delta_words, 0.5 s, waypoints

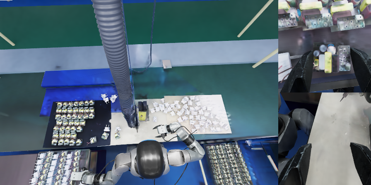R 120 962 91, -78 59 -19, -23 1 97, 51. L -432 1127 -186, -57 82 5, 6 -2 100, 47. Camera 1064, 0 92 40, 100 0 0

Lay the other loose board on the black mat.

R tipaway 0 close 1 L right 9 up 48 tipright 1 close 45
